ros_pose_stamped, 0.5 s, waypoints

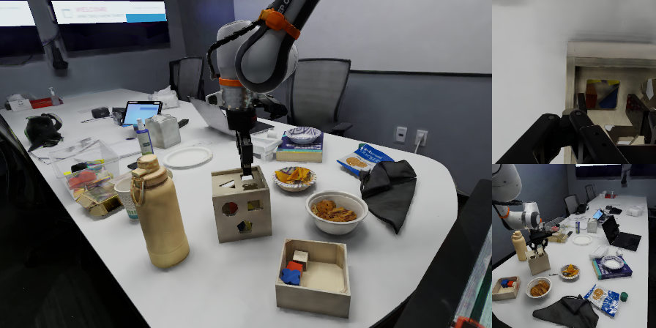R 573 123 156, 0 0 -100, -82 57 0, 44. Camera 70 558 476, 69 -59 -42, -68 -73 -8
pose: {position: {x: 0.5733, y: 0.1231, z: 0.1562}, orientation: {x: 0.463, y: -0.887, z: 0.002, w: 0.001}}
gripper: {position: 0.0441}

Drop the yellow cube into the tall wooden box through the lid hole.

pose: {position: {x: 0.5724, y: 0.1241, z: 0.2212}, orientation: {x: 0.463, y: -0.886, z: -0.001, w: 0.000}}
gripper: {position: 0.0815}
